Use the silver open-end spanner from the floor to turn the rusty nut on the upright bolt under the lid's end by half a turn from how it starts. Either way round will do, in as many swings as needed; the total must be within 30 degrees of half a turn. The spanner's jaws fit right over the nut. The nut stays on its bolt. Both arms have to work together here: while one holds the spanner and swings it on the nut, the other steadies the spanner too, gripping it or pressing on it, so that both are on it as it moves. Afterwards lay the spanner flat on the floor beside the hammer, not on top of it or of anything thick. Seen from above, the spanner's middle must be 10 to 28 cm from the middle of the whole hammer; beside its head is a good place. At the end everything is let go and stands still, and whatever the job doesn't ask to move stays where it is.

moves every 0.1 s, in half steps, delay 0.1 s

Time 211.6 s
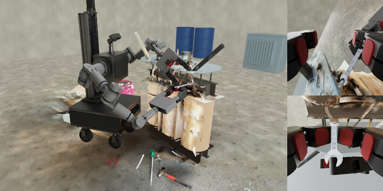C520 R574626640572464559437501577002e438630589 L569600629542533415445583505106e511560792

R496500501 L500504500
hold
hold
hold
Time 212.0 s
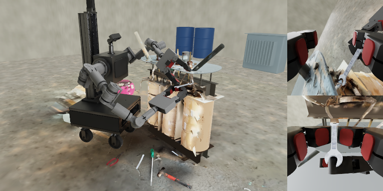C520 R574626640573464558438501578002e436629587 L569602630542533415445583505106e511560791

hold
hold
hold
hold
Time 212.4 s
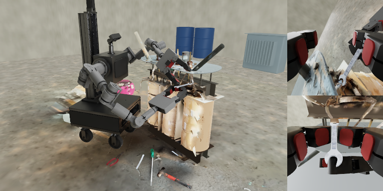C520 R573626641573464558438501579002e435629587 L569601629542533415445583505106e511560791

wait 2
L502502499
L500504500
hold
L500504500
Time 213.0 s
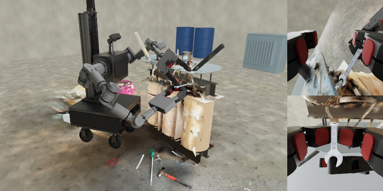C520 R573626641573464558438501579002e435629587 L569602629542533415445583505106e511560791

L502506499
hold
L500502500
L500504500
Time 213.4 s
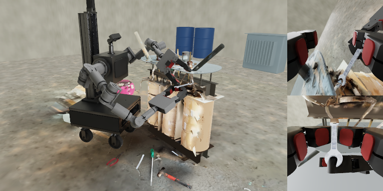C520 R573626641573464558438501579002e435629587 L570602630542533415445583505106e511560791

hold
L500504500e492492496
Le490492497
hold
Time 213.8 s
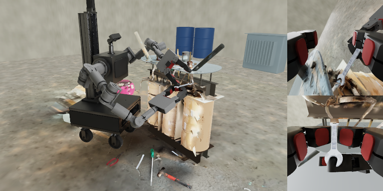C520 R573626641573464558438501579002e435629587 L570603630542533415444583505106e510559791

L500504500
L500506500
hold
L500504500
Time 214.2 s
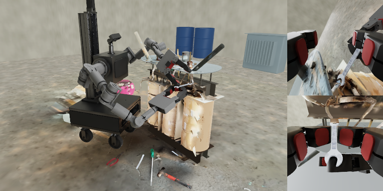C520 R573626641573464558438501579002e435629587 L570603630542532415445583505106e510559791

L500504500
L500500500
hold
hold
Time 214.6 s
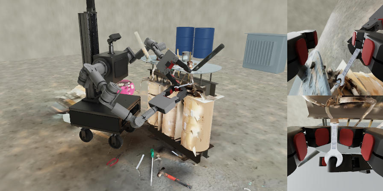C520 R574626641573464558438501579002e435629586 L570604629542532415444583504106e510559791

hold
R498500505500512500499 L492502507503502497500
R493500511500522500499 L483502517505504496500
R493502505500516500499 L486500514
R493502505500516500499 L488498515506502498500
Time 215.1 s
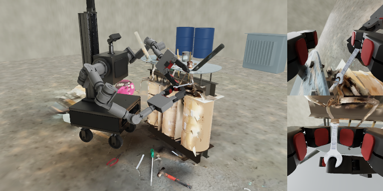C520 R573626642578464551446501584001e428629582 L567604631541534415446584507106e509557793

R493500511500520500499 L485498518507502495500
R496500506501516502499 L489500517505502496500
R495502504501514502499 L488498515506502498500
R495500508500516500499 L489498517506502500500
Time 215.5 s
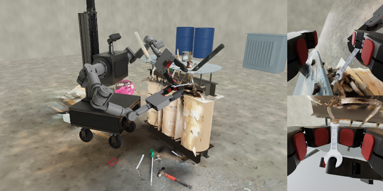C520 R572626644584464541456502590001e422632580 L564604634540536416448585511106e509554795

R495502510503516501499 L489502517506502500500
R497502503503510501499 L495500510
R498500505500510500499 L497500510506500498500
R496500508500512500499 L496500512508500499500
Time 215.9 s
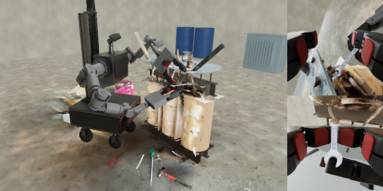C520 R571626646587464533465501594001e419636581 L563604637540539417448584515106e509553797

R496500508503512501499 L494502513506500500500
R498500507503512501499 L493502511504500501500
R498500507500512500499 L495500510506502500500
R498500507500510500499 L497500510
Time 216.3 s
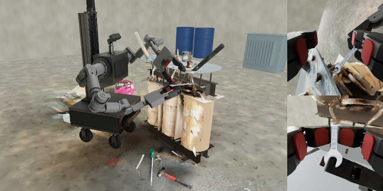C520 R570627647590464525474501596001e418641583 L562604639540543419449584520106e509552798

R498500507502508499499 L497502510504500501500
R500500506502508499499 L496500508
R499500504500508500499 L498502507504500499500
R499500504500508500499 L498500507504500499500
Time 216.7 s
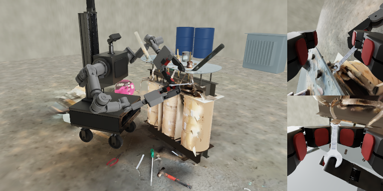C520 R570627649591464519480501598001e419644586 L561605641539545420449583522106e509552799

R499498504 L499500504
R499500503500504500499 L499500503
R499500503500504500499 L498500505502500499500
R499500504500504500499 L498498505
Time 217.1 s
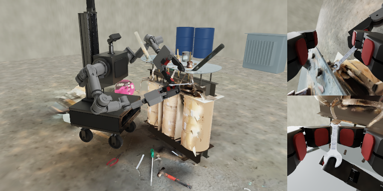C520 R570627649592464516484502599001e420646588 L561605642540546421450583523106e509551799

R499500503500504500499 L499500504504500499500
R499500504500506500499 L499500504
L498500505
R501498502502504499499 L498498505502500499500
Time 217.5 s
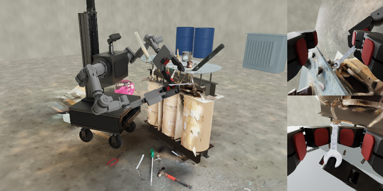C520 R570627650592464512487502599001e421648590 L560605643540547421451583525106e508551799

R499498504502506499499 L499500504
R499500504 L499502504502498499500
R499500504500504500499e508500505 L498498505504498499500
R499500503500506500499 L498498505
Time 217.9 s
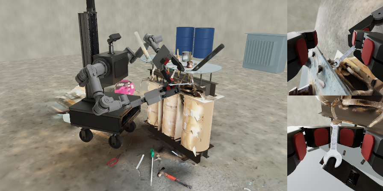C520 R569627651593463509491501600001e422650592 L560605644541548423451583526106e507550799

hold
hold
hold
hold
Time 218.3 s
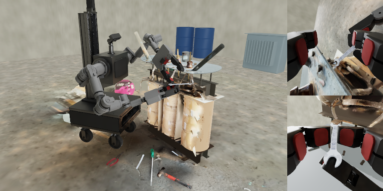C520 R569627651593463507493501600001e423650593 L560605645541549423452583527106e507550799

hold
Le522520501
Le543542501
L504502501e548554497
L505502502e535544496
L508504504
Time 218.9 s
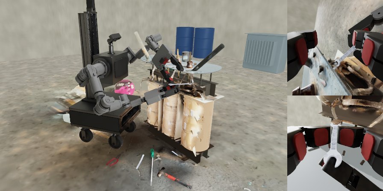C520 R569627651593463507493501600001e423650593 L559604644541549423454584528106e512555799

L510506505498496505500
L508504505
L505502502
L504498501
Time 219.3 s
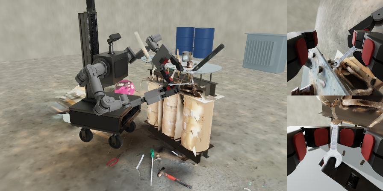C520 R569627651593463507493501600001e423650593 L559604644541548423452584527106e514557799

L505500502
hold
hold
R498498501 L498500501
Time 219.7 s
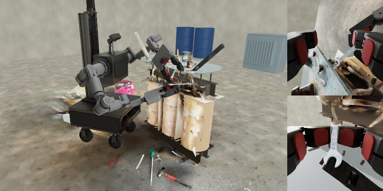C520 R569627651593463507493501600001e423650593 L560604645541548423452584527106e515558799

R499496503 L496498501
hold
R497498503 L499498503
R495496504 L497498503
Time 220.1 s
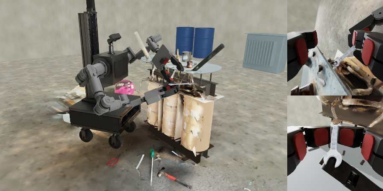C520 R569627651593464507493501600001e423650593 L560604645541548423452584527106e515558799

R497498503
hold
Re502492495
Re502492493
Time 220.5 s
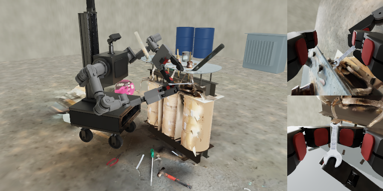C520 R569626652593464507493501600001e423650593 L559604645541548423452584527106e515558799

hold
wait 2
R502500499
R503500501
R502500506500506500499 L498500505502500499500
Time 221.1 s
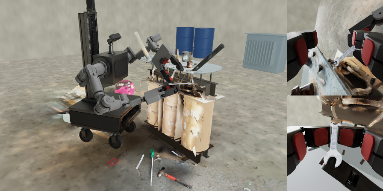C520 R569626652593464507493501600001e424650594 L559604645541548423452584527106e515558799

R501500508500512500499 L495500510506500498500
R500498511500512500499 L496500512506500498500
R499500509501510502499 L498500511505500496500
R501502508501510502499 L500500511505498496500
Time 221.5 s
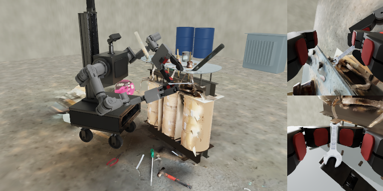C520 R569626653593464500500501600001e426654599 L559604647542550424453583529106e514557799

R501500508500510500499 L497500510
R501500508500510500499 L496500508506500498500
R500500506500508500499 L498500507
R500500506500506500499 L498502507503500497500
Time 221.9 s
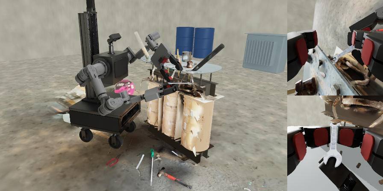C520 R569626655593464494507501600001e428657605 L558604649543552426454583531106e512555799

R502500506500506500499 L498500507
L499500503502500499500
R501500502500504500499 L499500503
R499500503500506500499 L499500504502500499500
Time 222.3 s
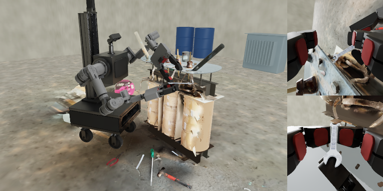C520 R569626656593464490511501599001e430659610 L558604650544552427455583532106e512555799

R499500504 L499500504503500497500
R501500504500504500499e512500515 L499500504
R501500504500506500499 L498500505
R501498504 L499500504501500497500
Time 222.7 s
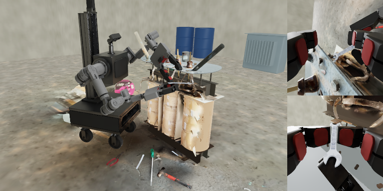C520 R569626656592464487515501599001e431660613 L558604651545553428456583534106e511554799

R502498506500504500499 L499498504
R501500504500506500499 L499498504
R499500504 L500500506501498497500
R499500504500504500499 L499500504e490488502
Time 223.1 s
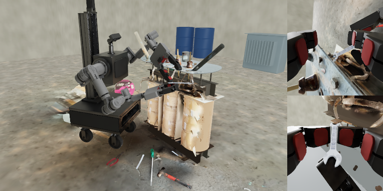C520 R569626657592464484518501598001e432661617 L557604652545553428457583534106e511553800

L499500503
hold
hold
hold
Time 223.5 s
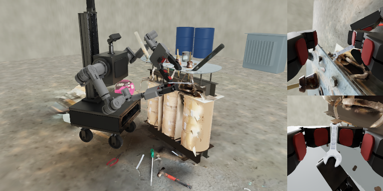C520 R569626657592464482519501598001e433662620 L557604652546553429458584535106e510552800

hold
R501500504500506500499 L499500504501500497500
R502500506500510500499 L499500509
R501500508500510500499 L500498511503500497500
R501500508500508500499 L501500508
R500498506500508500499 L500500506501498497500
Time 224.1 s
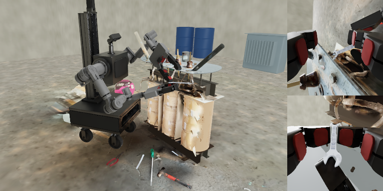C520 R569626658590464477525501597001e434663626 L557605654547553430459584536106e509551801

R502500506500508500499 L500500506501498497500
R502500506500506500499 L501498508501500497500
L499500504
R501500502500504500499 L501500504501500497500
